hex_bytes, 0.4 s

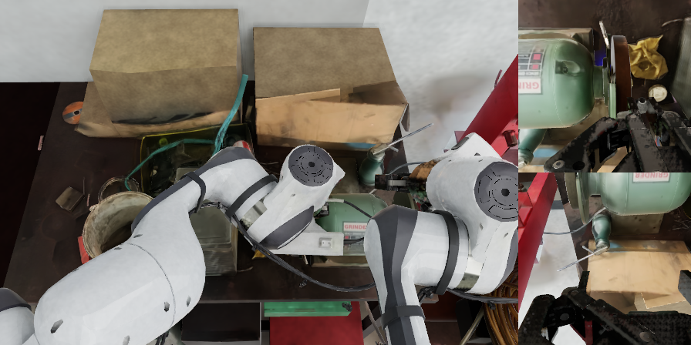R 276 754 392, 0 87 49, -100 -2 3, 88. L 65 897 380, -2 98 17, -100 -2 0, 16. Camera 1159, -1 88 48, 100 1 0

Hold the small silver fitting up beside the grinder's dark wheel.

8008008008008008000009297E79BF800800800FEE
